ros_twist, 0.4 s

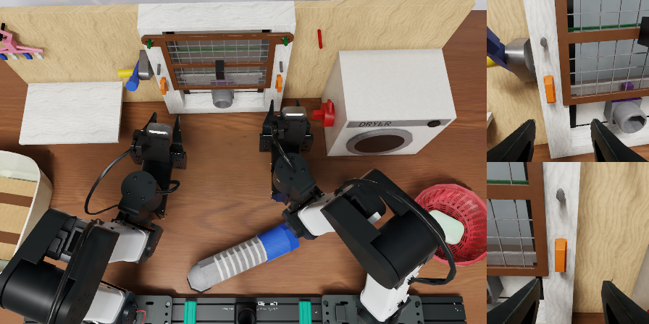R 397 -77 163, 100 -2 -2, -2 -100 1, 45. L 361 160 173, 99 -10 -1, -10 -99 -3, 42. Camera 13 8 914, 33 0 -94, 0 -100 0

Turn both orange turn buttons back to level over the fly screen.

right_twist: {linear: {x: 0.000, y: 0.000, z: -0.002}, angular: {x: 0.01, y: 0.00, z: 0.00}}
right_gripper: {position: 0.044}
left_twist: {linear: {x: 0.080, y: -0.003, z: 0.002}, angular: {x: -0.01, y: -0.03, z: 0.04}}
left_gripper: {position: 0.041}
